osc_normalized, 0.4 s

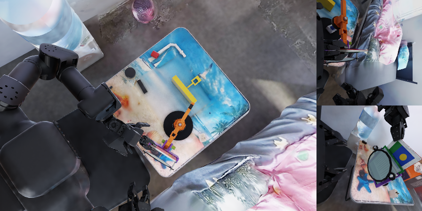R 127 -247 149, 50 71 -49, 37 -69 -62, 59. L 282 -150 267, 30 -79 -53, -95 -32 -6, 8. Camera 313 -153 1497, 7 9 -99, 78 -62 0

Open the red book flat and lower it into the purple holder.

[0.000, 0.000, 0.000, 0.000, 0.000, 0.000, -0.15, 0.005, -0.001, -0.084, 0.000, 0.000, 0.000, 1.00]
